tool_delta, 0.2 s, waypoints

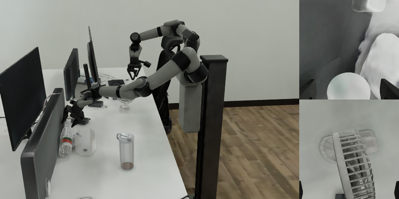R -100 624 2152, -1 100 0, -22 0 -98, 80. L -448 758 1689, -54 84 -1, 80 52 31, 55. Base. Camera 864, 0 34 94, 100 0 0

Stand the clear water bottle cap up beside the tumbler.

R500500500500500500501 L501500500500500500460 B500500500
